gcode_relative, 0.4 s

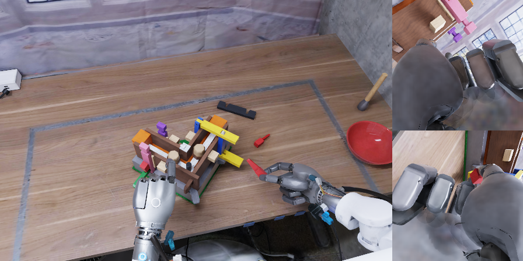R 371 -167 129, 36 86 -35, -52 50 69, 15, tips -29 -145 245, -28 -170 248, -8 -135 151, 11 -139 143, 32 -146 135. L 404 80 178, 80 -17 -58, 58 -9 81, 25, tips -21 150 239, -20 182 240, 0 141 147, 18 144 139, 35 150 128. Camera 48 86 883, 55 -12 -83, -21 -98 0

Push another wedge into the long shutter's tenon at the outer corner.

T1 G91 G1 X-25.0 Y39.6 Z4.1 A9.1 B13.2 C0.6 S0.0
T2 G91 G1 X0.0 Y0.0 Z0.0 A0.0 B0.0 C0.0 S24.2
